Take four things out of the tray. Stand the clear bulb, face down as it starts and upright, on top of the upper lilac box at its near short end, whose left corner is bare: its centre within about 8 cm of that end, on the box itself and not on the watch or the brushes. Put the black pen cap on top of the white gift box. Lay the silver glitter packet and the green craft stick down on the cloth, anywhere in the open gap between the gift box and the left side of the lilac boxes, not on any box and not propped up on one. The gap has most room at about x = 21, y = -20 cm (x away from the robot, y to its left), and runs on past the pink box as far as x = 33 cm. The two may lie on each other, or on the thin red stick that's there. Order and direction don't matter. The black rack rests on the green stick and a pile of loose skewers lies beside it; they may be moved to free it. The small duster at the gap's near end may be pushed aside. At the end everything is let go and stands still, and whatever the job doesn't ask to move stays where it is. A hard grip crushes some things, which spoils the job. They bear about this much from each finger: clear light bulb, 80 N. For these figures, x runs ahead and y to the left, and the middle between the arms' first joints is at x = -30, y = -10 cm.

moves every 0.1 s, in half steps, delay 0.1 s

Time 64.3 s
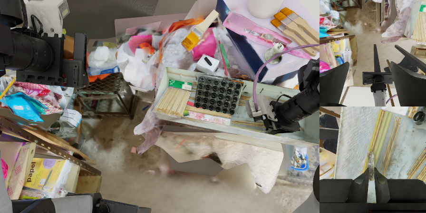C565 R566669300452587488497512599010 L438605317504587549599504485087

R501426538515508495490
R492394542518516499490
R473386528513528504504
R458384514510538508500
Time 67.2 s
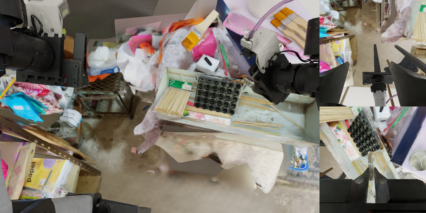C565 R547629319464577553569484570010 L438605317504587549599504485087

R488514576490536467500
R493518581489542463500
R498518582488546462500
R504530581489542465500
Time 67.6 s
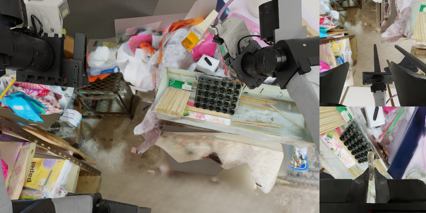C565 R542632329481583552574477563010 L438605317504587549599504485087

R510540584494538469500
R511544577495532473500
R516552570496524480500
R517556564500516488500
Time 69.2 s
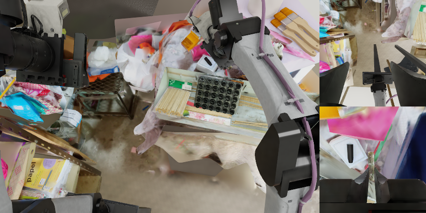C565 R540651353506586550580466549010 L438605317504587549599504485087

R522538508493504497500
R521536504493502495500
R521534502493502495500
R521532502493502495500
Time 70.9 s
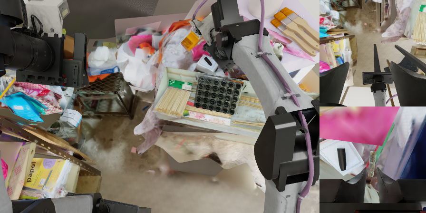C565 R543656354508588548580466549021 L438605317504587549599504485087

R481422473
R475386464511498502500
R473364446518504509500
R470334439530510517500
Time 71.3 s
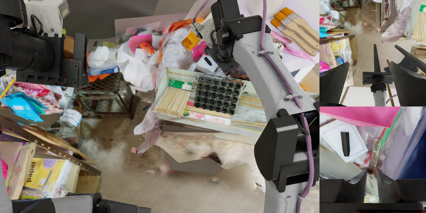C565 R543653347510591541580469552020 L438605317504587549599504485087

R475358454529510515500
R480388451526516519500
R482420450521520522500
R482448461514516520500
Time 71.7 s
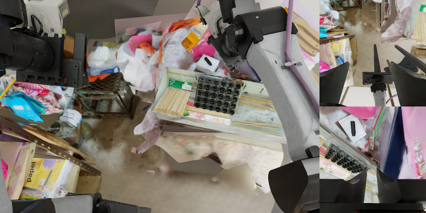C565 R542633340507585552585468542020 L438605317504587549599504485087

R481450477513510516500
R481460487510504510500
R482468489508502509500
R482470489507500507500
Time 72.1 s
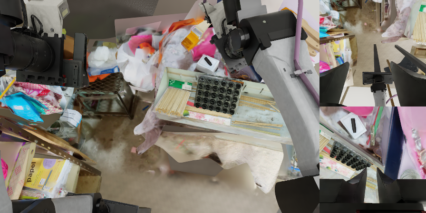C565 R542631338506584554588470537020 L438605317504587549599504485087

R482470489507500507500
R486470491507498507500
R491478494505500505500
R495488497
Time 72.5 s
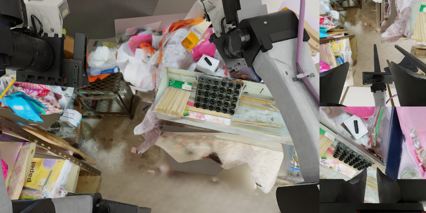C565 R540628337505583556588470536020 L438605317504587549599504485087

hold
R496502501
hold
hold
hold
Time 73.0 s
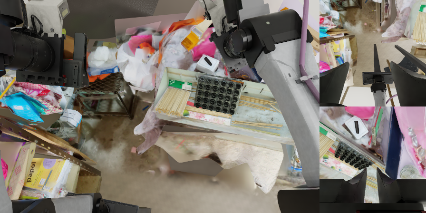C565 R540627337504582557589471535020 L438605317504587549599504485087

hold
hold
hold
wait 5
R500504502
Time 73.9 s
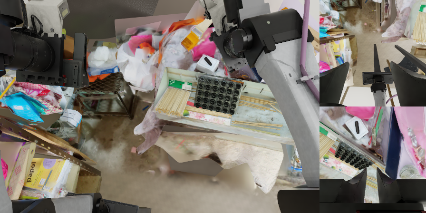C565 R539626337504582557589471535020 L438605317504587549599504485087

R500504502
R500506500
R500506500
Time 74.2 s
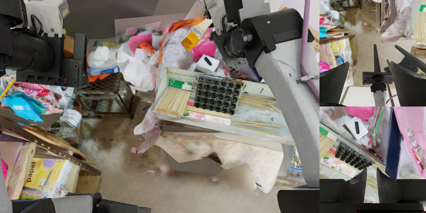C565 R539626337504582557589471535020 L438605317504587549599504485087

done
